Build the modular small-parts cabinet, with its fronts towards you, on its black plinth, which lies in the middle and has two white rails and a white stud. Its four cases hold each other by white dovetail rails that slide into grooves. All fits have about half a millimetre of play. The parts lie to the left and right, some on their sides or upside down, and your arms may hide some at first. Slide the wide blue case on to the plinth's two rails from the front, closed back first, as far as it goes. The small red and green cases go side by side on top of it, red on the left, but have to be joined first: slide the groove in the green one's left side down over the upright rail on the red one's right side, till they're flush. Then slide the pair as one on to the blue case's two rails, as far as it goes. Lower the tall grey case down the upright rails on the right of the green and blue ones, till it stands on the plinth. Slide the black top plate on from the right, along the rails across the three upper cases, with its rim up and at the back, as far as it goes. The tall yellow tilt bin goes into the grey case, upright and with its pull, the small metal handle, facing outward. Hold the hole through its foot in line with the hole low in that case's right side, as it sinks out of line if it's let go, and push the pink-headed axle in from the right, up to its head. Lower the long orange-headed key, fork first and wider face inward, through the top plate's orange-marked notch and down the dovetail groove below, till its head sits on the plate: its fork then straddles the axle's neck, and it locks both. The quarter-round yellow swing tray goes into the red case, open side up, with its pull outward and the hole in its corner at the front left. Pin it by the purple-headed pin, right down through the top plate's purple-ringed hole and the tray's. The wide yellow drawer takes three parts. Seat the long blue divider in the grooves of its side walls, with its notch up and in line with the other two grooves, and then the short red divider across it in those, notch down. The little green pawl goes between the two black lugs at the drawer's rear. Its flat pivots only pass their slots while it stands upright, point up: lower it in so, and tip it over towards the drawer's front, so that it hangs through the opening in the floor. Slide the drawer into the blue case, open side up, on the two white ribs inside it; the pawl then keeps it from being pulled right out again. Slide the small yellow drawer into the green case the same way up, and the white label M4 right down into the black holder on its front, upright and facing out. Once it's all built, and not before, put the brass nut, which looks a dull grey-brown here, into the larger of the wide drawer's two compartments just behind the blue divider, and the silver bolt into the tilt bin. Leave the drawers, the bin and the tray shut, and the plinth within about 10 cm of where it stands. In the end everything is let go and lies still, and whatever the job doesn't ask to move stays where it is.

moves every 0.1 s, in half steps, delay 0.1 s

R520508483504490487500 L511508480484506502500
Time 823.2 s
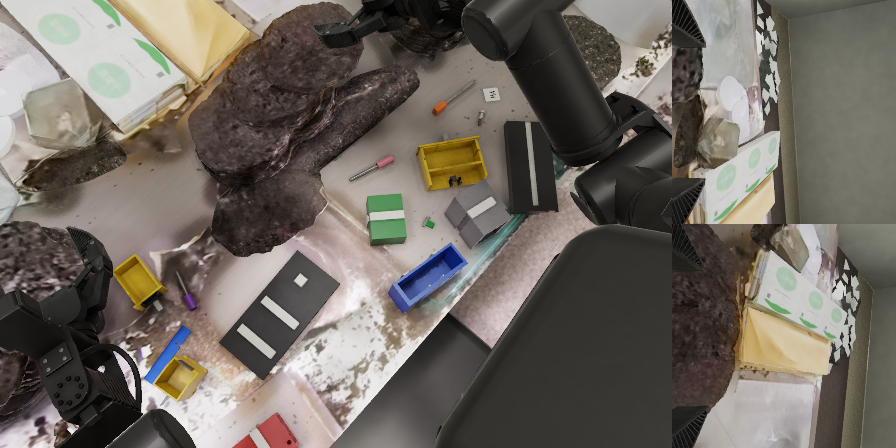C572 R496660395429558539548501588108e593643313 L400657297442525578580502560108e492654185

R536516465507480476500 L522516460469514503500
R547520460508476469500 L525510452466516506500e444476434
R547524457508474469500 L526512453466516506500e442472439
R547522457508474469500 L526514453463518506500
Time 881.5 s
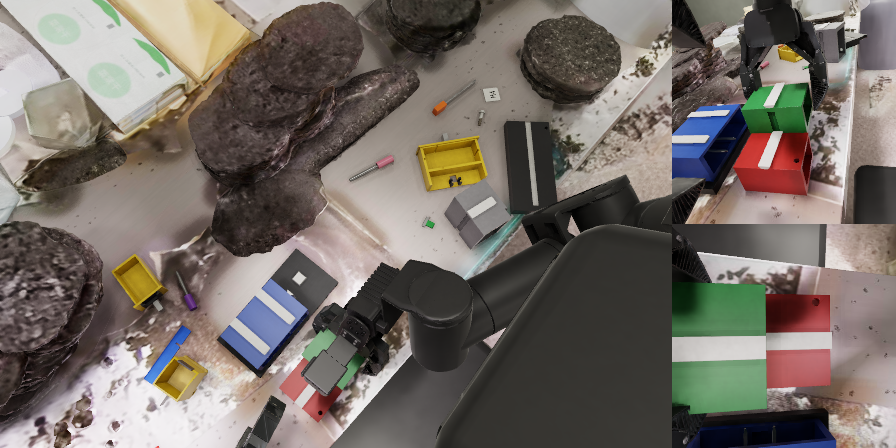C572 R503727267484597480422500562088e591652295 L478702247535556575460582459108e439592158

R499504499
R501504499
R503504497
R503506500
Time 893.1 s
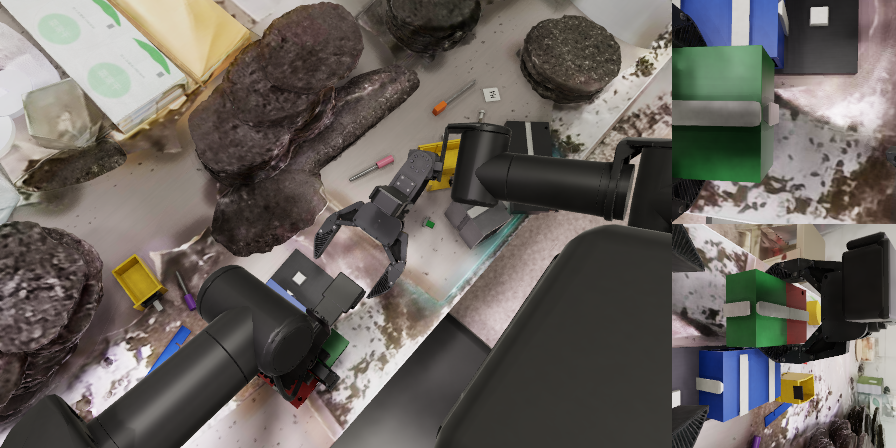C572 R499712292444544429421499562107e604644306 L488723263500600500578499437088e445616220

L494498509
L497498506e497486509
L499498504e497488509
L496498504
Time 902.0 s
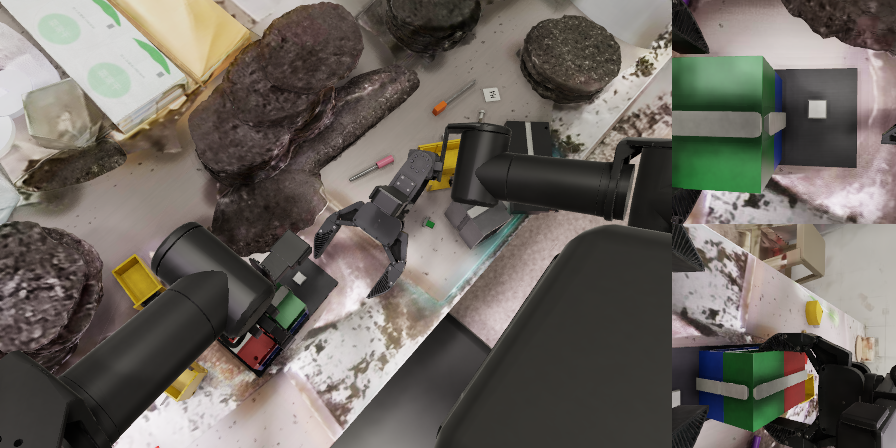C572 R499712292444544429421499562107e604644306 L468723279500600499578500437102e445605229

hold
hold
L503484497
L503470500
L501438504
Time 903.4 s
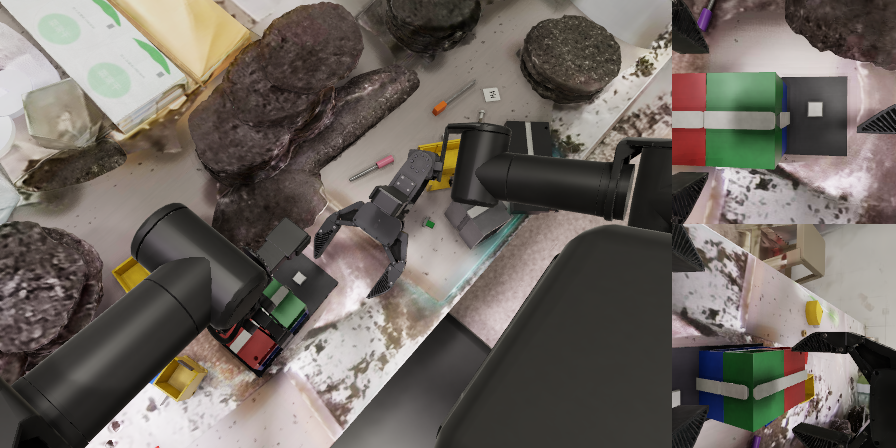C572 R499712292444544429421499562107e606643307 L469710279500600499578500437102e440598225

hold
R527500515507502490500 L501494496510502501506
R554502530515504481500 L504490490521504501506
R563500533517504480500 L508490486523504500505
R564500529517504480500 L508490486523506500500
R567502529518506478500 L510490487525506500500
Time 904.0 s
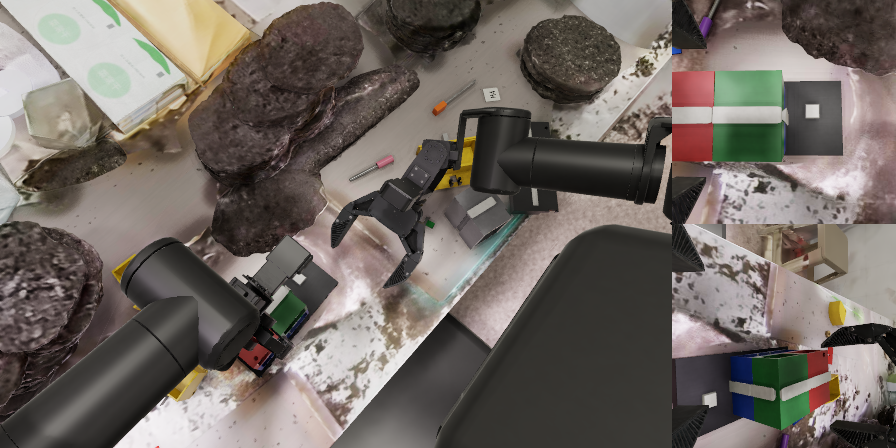C572 R509712298449558437423503564107e615637310 L469708278499599516576511436108e437599215

R564502529517506480500 L508492483524506501500
R565500527514504480500 L511494480523506500500
R567500531515504479500 L510492481524506501500
R563500530517504480500 L508492480521506501500
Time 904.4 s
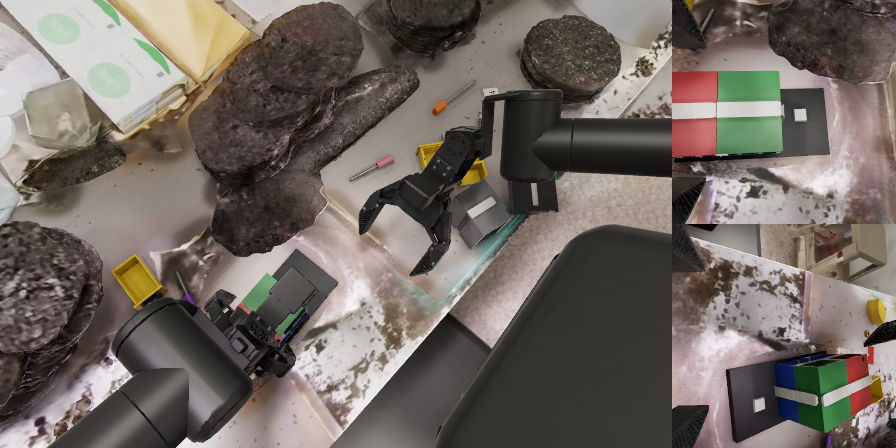C572 R522712305457573447427507568107e625627314 L470705276498594534573525436108e433599202

R563500527517506480500e537458508 L511492480521506501500
R566502530518506478500e535456507 L508492483524504501500
R561500529515506481500 L510496479523504500500
R563500530517506483500 L508496477521506501500
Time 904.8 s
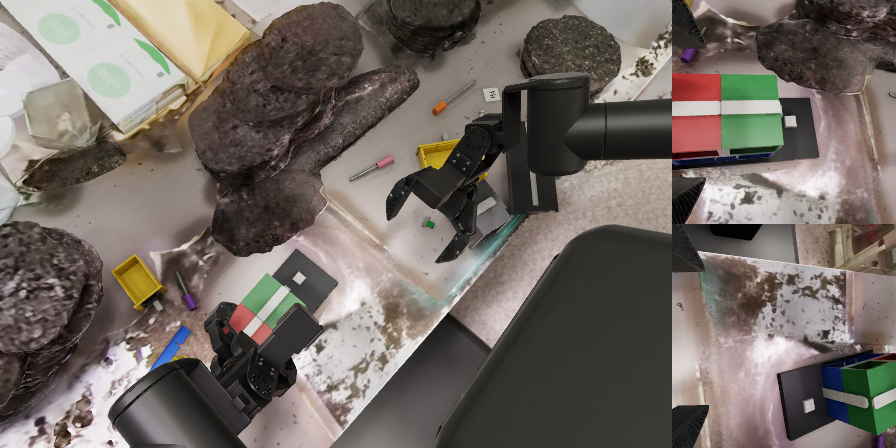C572 R534712312465584458431508572107e632618317 L471703274498586551570537439108e433599189

R568502530519506480500 L510494479521506501500
R564500526517506480500 L510494479521504501500
R561500526517506483500 L510494479521504501500
R566500530518506481500 L510494479521504501500
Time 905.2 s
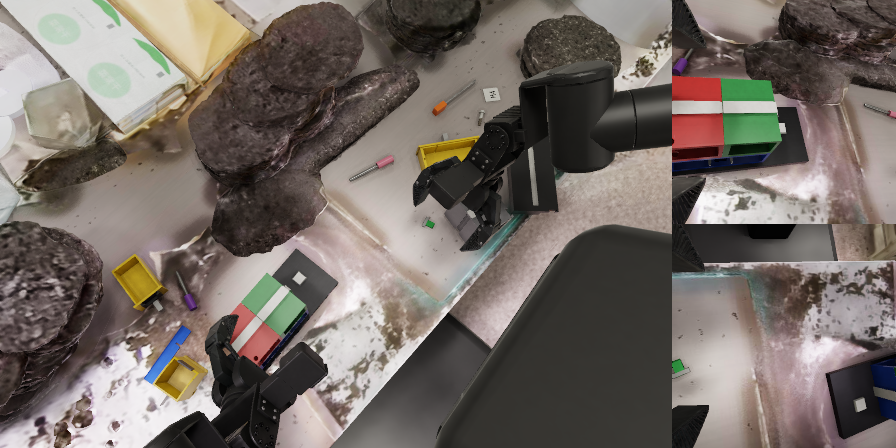C572 R547713319475593472437506577107e635608320 L472700271499576565567549444108e434599177

R564500526517506480500 L508496480521504501500
R563500527517506483500 L508498477521504501500e518508450
R563500527517506483500 L504498479523504502500
R561500523517506483500 L504500479520502503500
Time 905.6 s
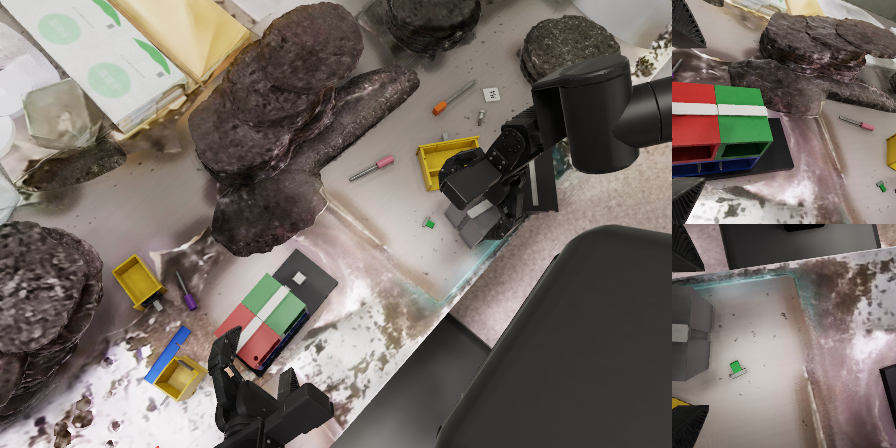C572 R560713326486598485442504581107e637601322 L474698269500562578564560452108e437600168

R536500509510504490500 L503504483510502501500
R530500507506502491500 L503504486507502501500
R530500515508504491500 L500498492510502501500
R529500514508504491500 L503502489510502501500
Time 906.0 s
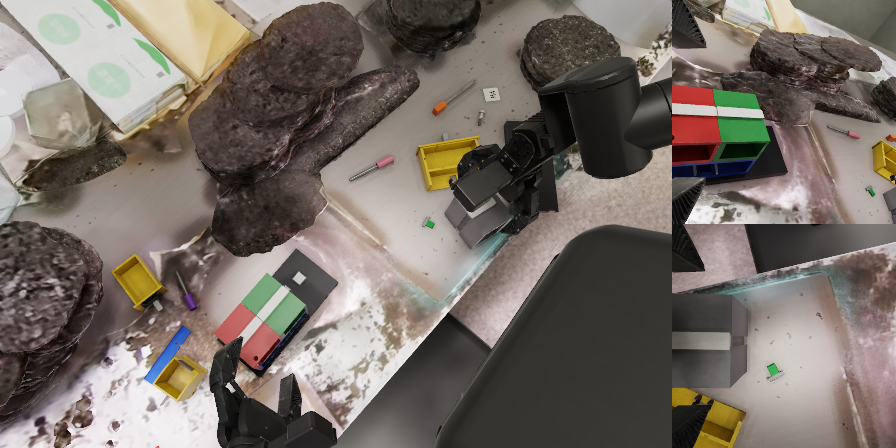C572 R567713329493599493445502583107e637597323 L474697267501555583562565456108e438601165

R523500508507502493500 L500502492507500501500
R518500507506500494500 L501504490506500500500
R517500505504500496500 L501500493506502500500
R517500505504502496500 L501504493504502501500
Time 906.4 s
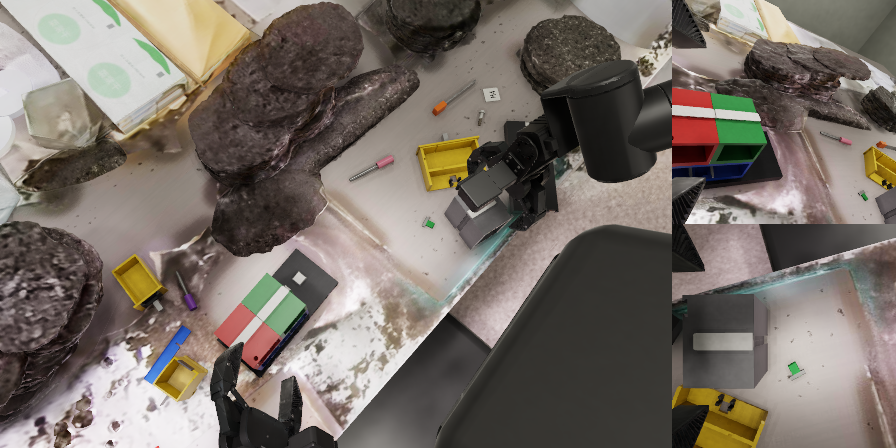C572 R571713331497600497446501584107e637596324 L475696266501550586562567460108e439601164

R514500505504502496500 L500502494
R513500504504502496500 L503502494504502501500
R511500503 L501500496
R504500501 L500506494
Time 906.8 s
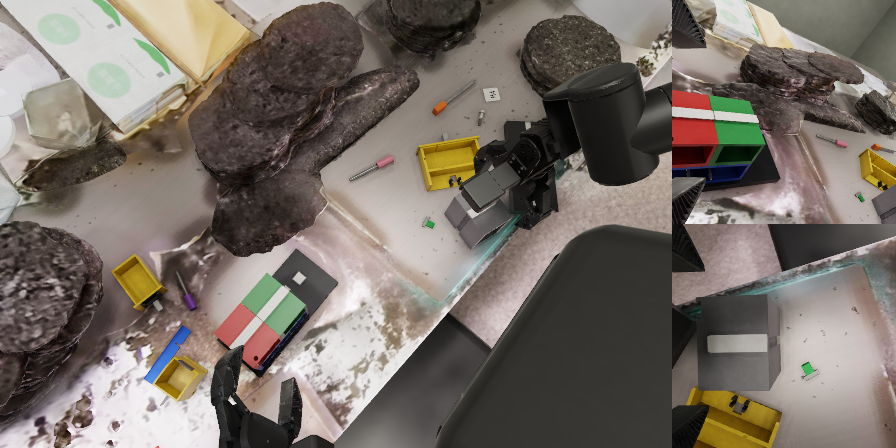C572 R573713333500600500447500585107e637596324 L475696265501547588561569462108e439601163

L500502497
hold
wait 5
R500526500
R499550499
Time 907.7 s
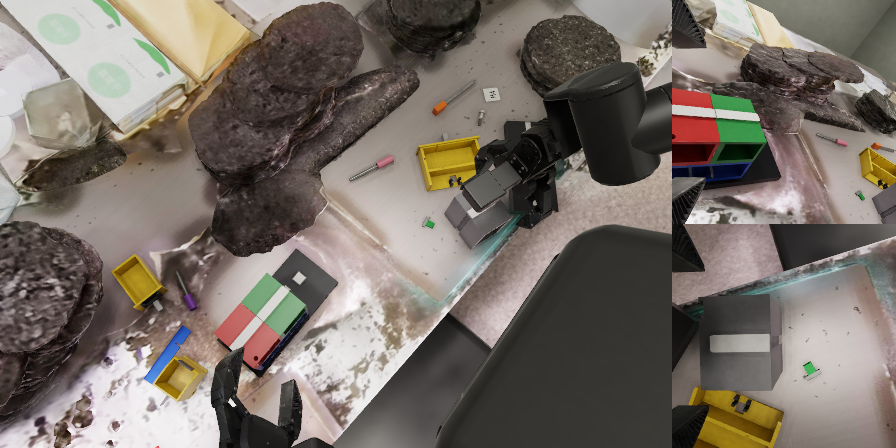C572 R574715332500600500447500585107e637597323 L475696265501548588561569462108e439601163

R496538499
R494532497
R496534504
R499534499
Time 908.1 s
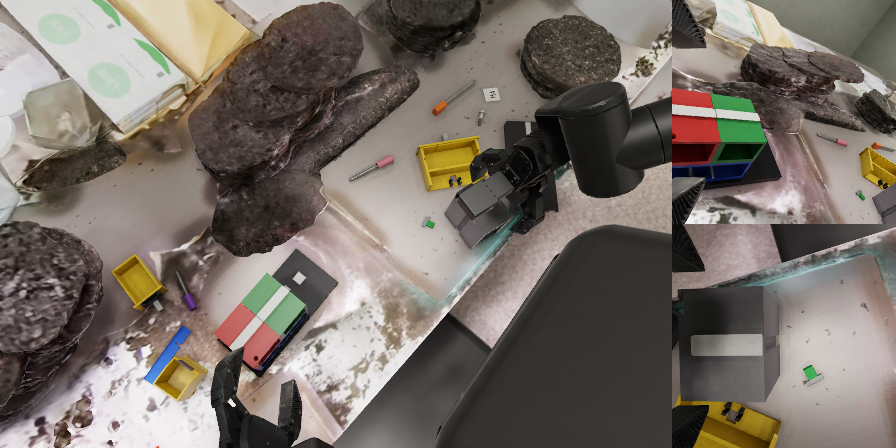C572 R574723332500600500447500585107e637604321 L475696265501548588561569461108e439601163

R497526500
R497516500
R499512499
R497514500
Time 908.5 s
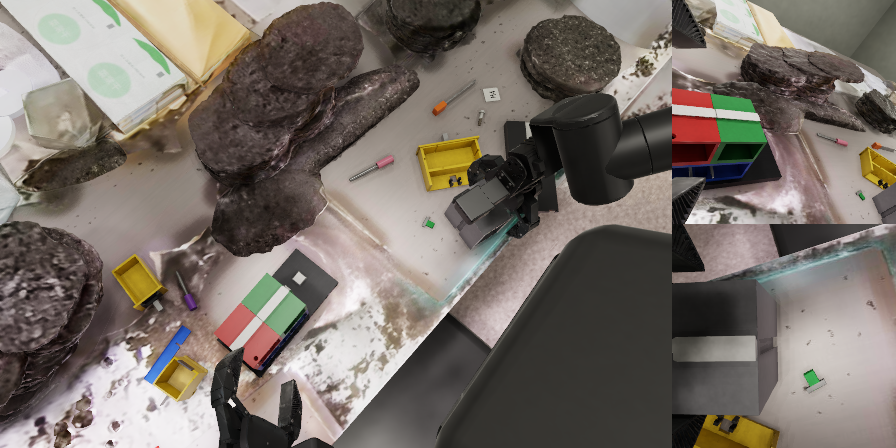C572 R574727333500600500447500585107e636608319 L475696265501548588561569461108e439601163

R499516499
R499516499
R499514499
R499514499
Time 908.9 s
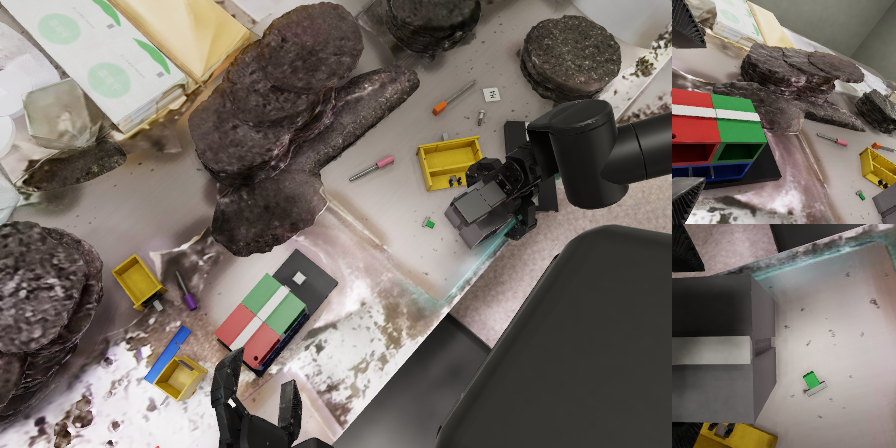C572 R574730332500600500447500585107e636610318 L475696265501548588561569461108e439601163

R499508501500500500460
R499502501500500500460
R497500500500500500460
R497500500500500500460
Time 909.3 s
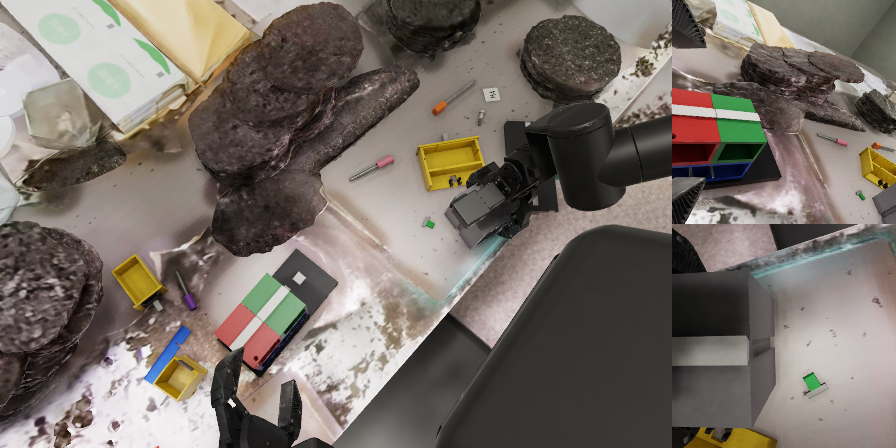C572 R574731332500600500447500585088e636611318 L475696265501548588561569461108e439601163

R499500499500500500460
R500500500500500500460
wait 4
R474480492500496500490
R452460484500494500490
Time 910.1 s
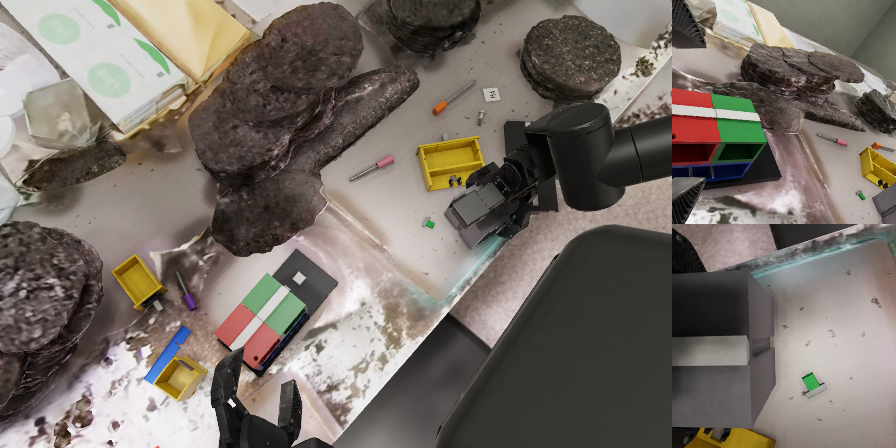C572 R573730332501600500447501584088e634613318 L475696265501548588561569461108e439601163

R426458479500492503490
R423470479500492503490
R423476476500492503490
R449484487
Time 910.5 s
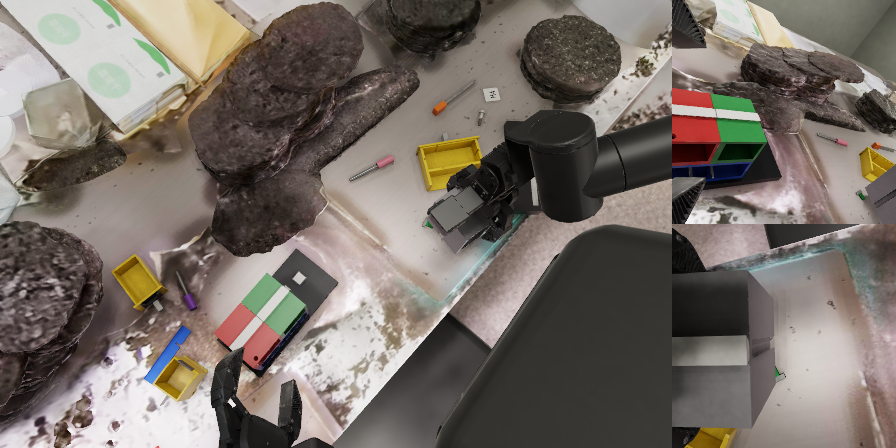C572 R560723328501600500442501581088e630617319 L475696265501548588561569461108e439601163

R449484487500496503490
R443478484500494500490
R423474476500492503490
R449482487500494503490
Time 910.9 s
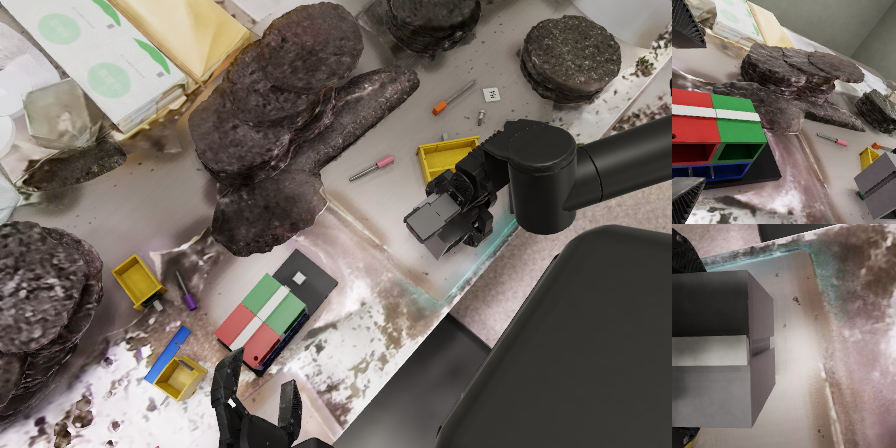C572 R550720324501600500439501579088e623623321 L475696265501548588561569461108e439601163

R450484485500494503490
R442480483500494503490
R425476477500492503490
R452484489
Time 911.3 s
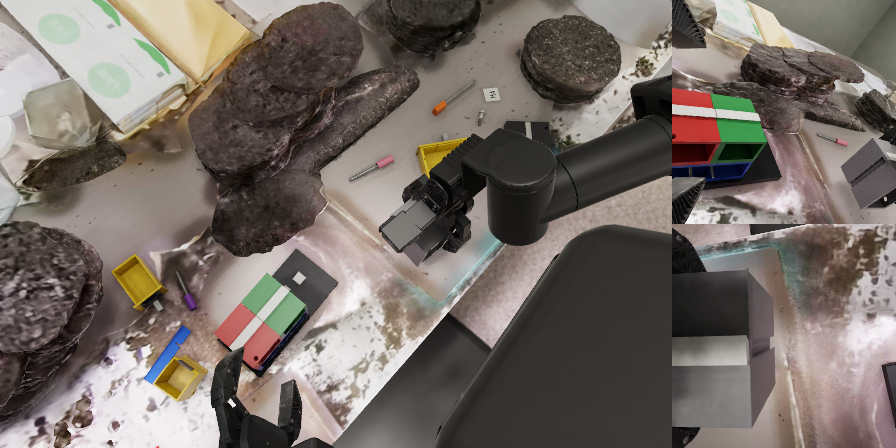C572 R539716320501600499436501577088e615627322 L475696265501548588561569461108e439601163

R452484489500494503490
R445480485500494500490
R426474479501492501490
R450484488
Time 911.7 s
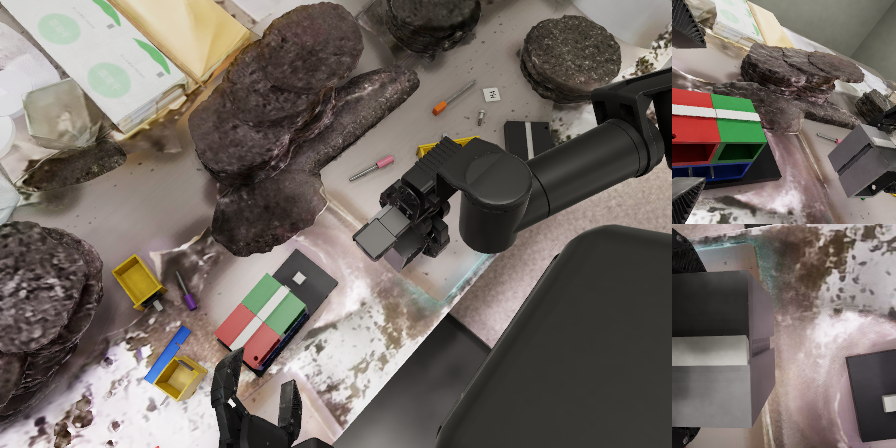C572 R529713317501600499432501574088e605631324 L475696265501548588561569461108e439601163

R452484489500496503490
R445480485500494500490e448516499
R425474480500492503490e432516501
R455486487
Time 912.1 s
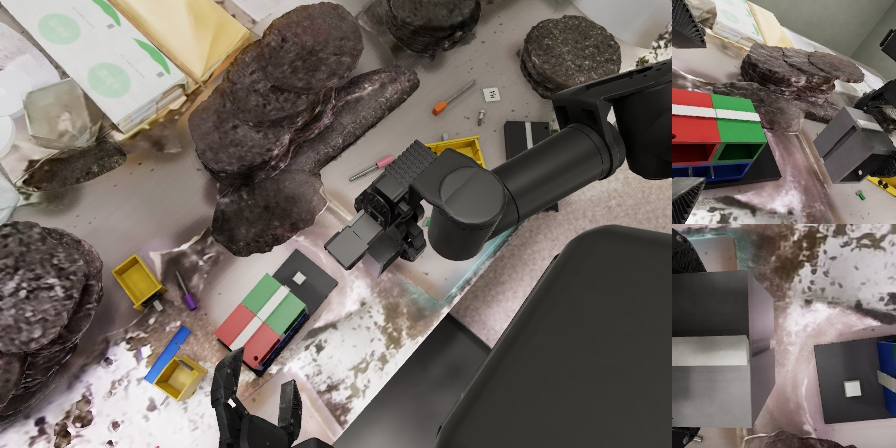C572 R518709313500600499429501571088e595633324 L475696265501548588561569461108e439601163

R455482489501496501490
R443480484501494499490
R423474479500490503490
R453482491
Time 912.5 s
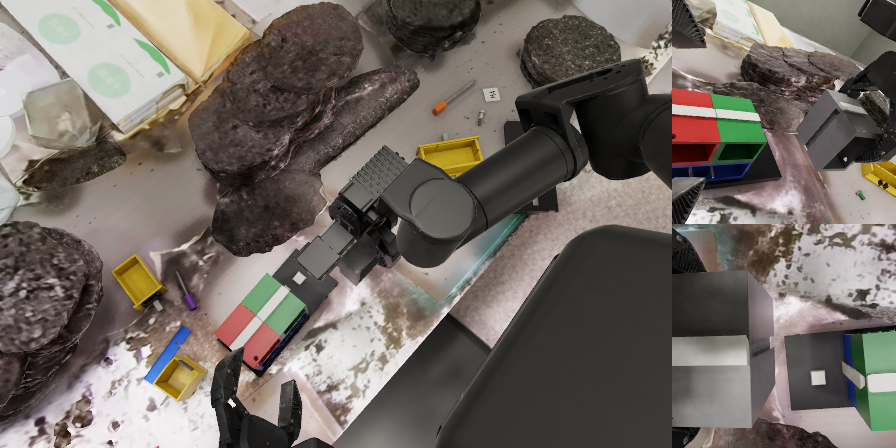C572 R508706310500600499427501568088e584634325 L475696265501548588561569461108e439601163

R457482489501496501490
R452484484501496499490
R443480484501494501490e439484508
R455482492500494503490e452480509
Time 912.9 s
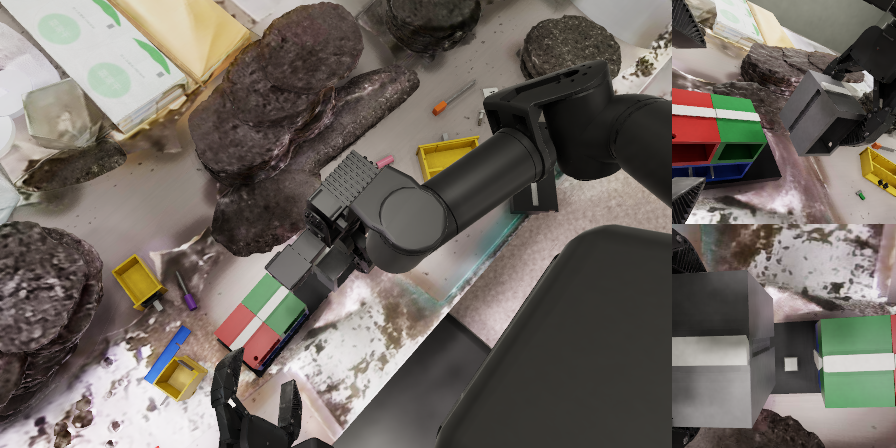C572 R500703306501600498424502566088e575633325 L475696265501548588561569461108e439601163

R467484499
R474496495
R480504489
R483506489
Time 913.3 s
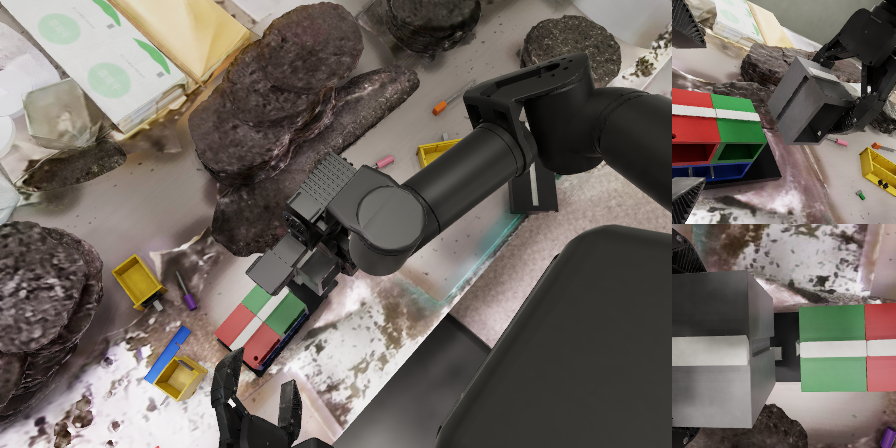C572 R495702305500600499423501564088e569632325 L475696265501548588561569461108e439601163

R483504492
R486504492500498500490e479492502
R486502492e480490503
R483500497
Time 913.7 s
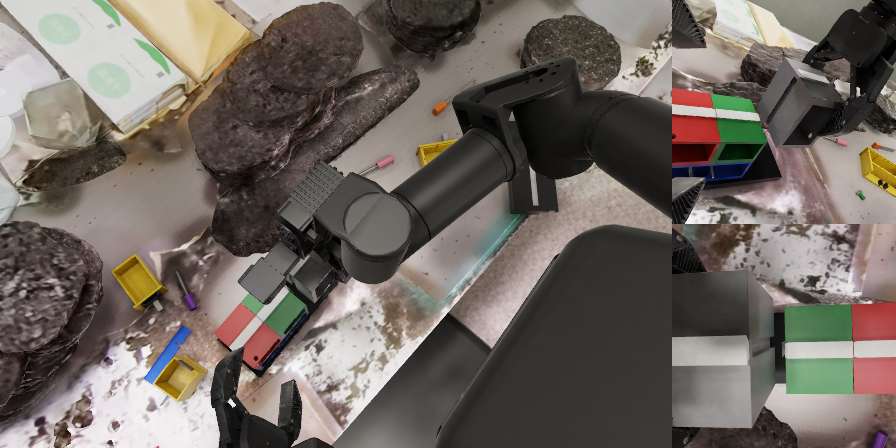C572 R492704303501600498423501564088e566632324 L475696265501548588561569461108e439601163

R486502495
R493500496
R496498499
R496498501
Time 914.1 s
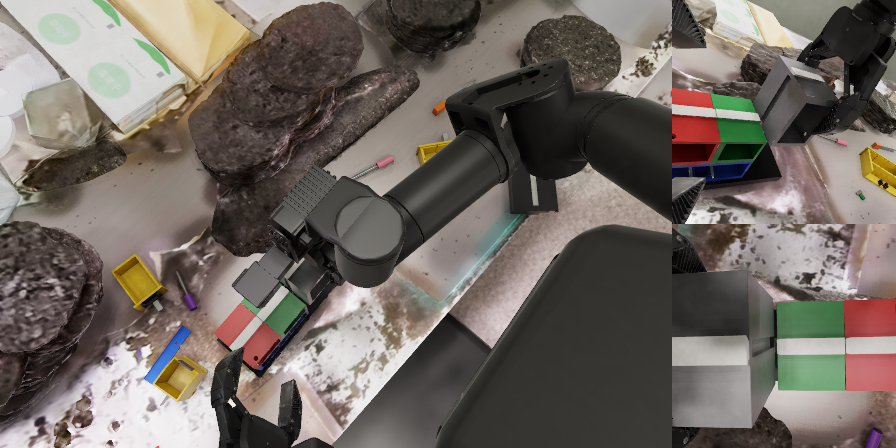C572 R491704303500600499423501563088e564632324 L475696265501548588561569461108e439601163

hold
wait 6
R499498501501500501504
R496496504
R496498501
